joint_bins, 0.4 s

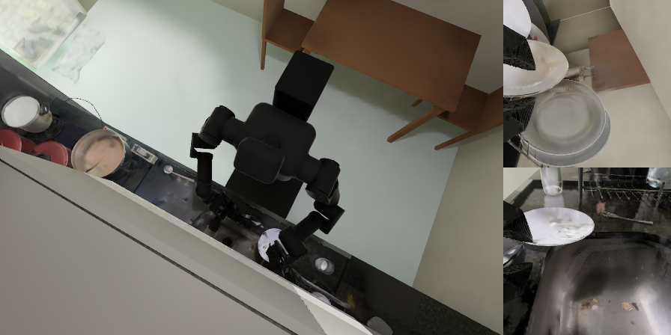R joints -1 -23 26 -108 -105 52 -35, 297 69 56, 16 78 -61, 0 -61 -79, 27. L joints -4 25 -12 -129 29 42 78, 496 390 294, 66 75 -6, 72 -66 -21, 35. Camera 280 71 1357, -22 -12 -97, -47 88 0

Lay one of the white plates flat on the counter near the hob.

115 137 136 149 125 134 131 70 116 105 124 153 96 125 129 94
